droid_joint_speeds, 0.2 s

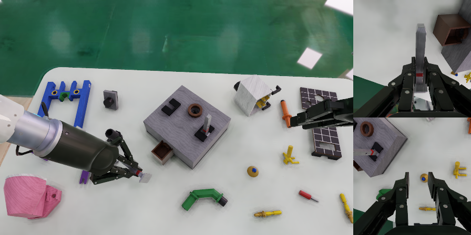R joints 127 -33 -82 71 -75 -79 106, 463 -259 223, 26 36 -90, 0 -93 -37, 29. L joints -112 47 95 -65 62 64 -154, 388 122 98, 0 -49 -87, 80 -52 29, 11. Camera 238 -3 651, 49 4 -87, 2 -100 -3

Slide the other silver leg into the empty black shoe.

[0.00, 0.00, 0.00, 0.00, 0.00, 0.00, 0.00, 0.68, -0.01, -0.25, -0.12, -0.27, -0.03, -0.23, 0.63, 1.00]
